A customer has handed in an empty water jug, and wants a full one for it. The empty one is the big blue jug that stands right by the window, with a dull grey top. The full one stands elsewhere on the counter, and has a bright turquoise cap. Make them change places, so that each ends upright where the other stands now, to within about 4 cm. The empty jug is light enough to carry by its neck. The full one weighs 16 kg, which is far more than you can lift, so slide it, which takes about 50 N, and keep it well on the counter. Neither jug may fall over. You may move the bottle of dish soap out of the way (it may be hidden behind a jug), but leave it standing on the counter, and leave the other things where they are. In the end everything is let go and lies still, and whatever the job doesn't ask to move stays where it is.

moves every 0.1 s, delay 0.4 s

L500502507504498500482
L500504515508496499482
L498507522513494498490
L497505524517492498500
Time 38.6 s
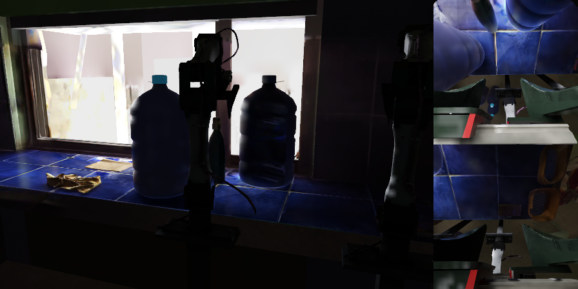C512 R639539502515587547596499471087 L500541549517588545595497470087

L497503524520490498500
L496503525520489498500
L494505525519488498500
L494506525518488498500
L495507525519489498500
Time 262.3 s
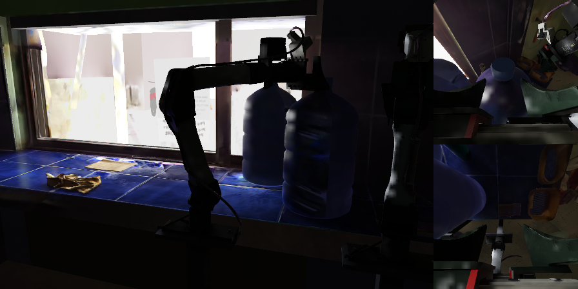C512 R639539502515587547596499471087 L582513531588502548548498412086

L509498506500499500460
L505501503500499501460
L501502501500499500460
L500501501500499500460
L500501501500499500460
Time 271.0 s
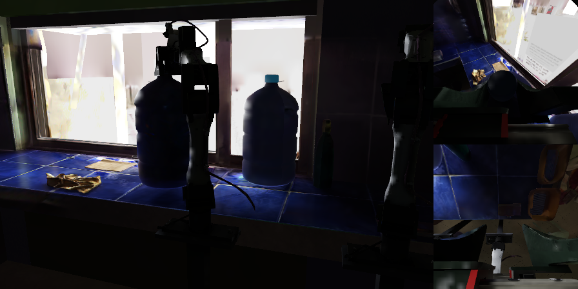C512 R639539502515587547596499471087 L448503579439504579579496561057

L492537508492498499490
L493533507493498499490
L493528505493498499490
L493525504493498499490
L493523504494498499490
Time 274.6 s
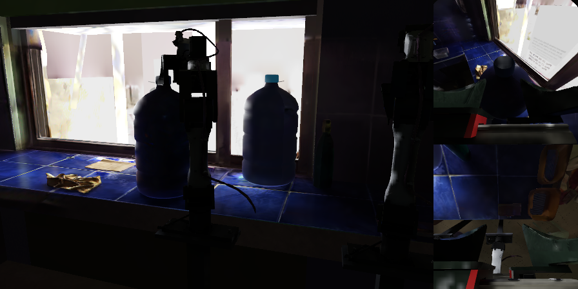C512 R639539502515587547596499471087 L455510568436503576576499564086

L504502495
L504502496
L504501496
L504501496
L504501496
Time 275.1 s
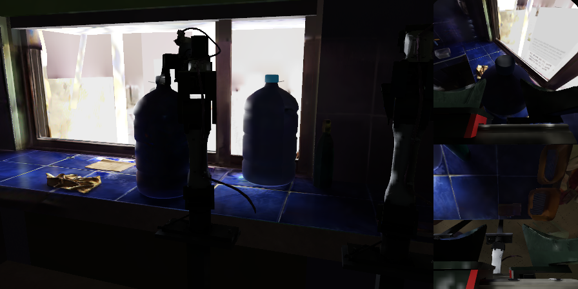C512 R639539502515587547596499471087 L457510566435502576576499565086

L502500497
hold
hold
hold
hold
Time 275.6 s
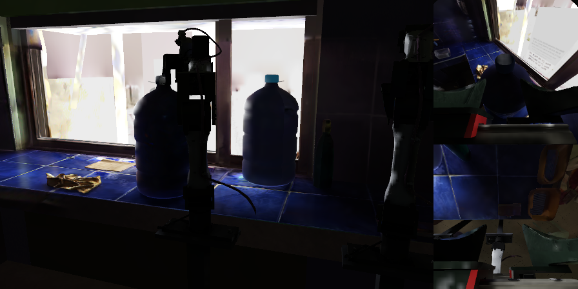C512 R639539502515587547596499471087 L457510565435502576576499565086

hold
hold
hold
hold
hold
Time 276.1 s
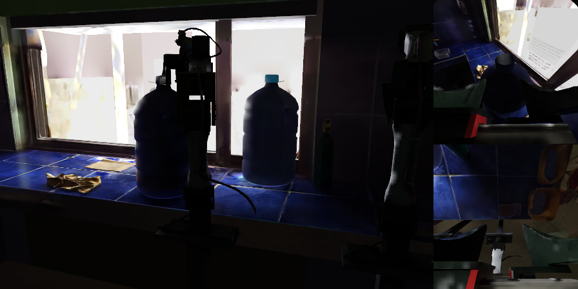C512 R639539502515587547596499471087 L458510565436502576576499564086

hold
hold
hold
hold
hold
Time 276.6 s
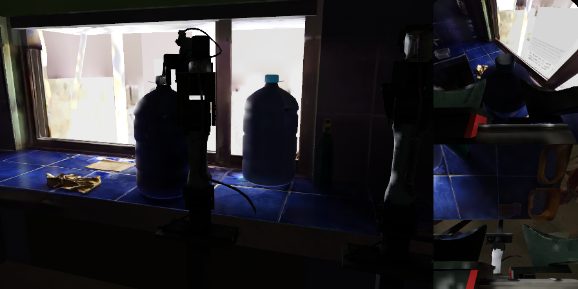C512 R639539502515587547596499471087 L458510565436502576576499564086

done
